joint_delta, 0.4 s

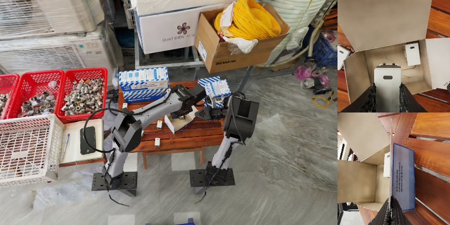R joints -20 110 58 -49 -62 -40, 313 -184 65, 22 86 -47, 34 -52 -78, 1. L joints -54 118 106 -72 -19 -75, 295 -79 134, 33 10 -94, 37 -93 2, 22. Camera -166 -27 983, 48 -1 -88, -3 -100 -1

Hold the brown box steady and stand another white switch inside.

R500500500496502500499 L497549522486477408493
